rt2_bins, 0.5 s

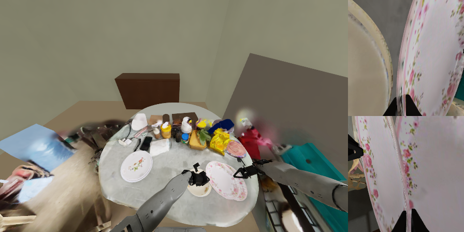R 426 -395 71, -12 82 -55, 8 -55 -83, 5. L 405 -193 57, 10 -81 -58, 8 -57 82, 7. Base. Camera 155 59 880, 77 0 -64, 1 -100 0

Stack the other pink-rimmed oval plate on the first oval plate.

0 123 76 124 127 129 119 255 130 77 124 130 128 120 255 128 128 128
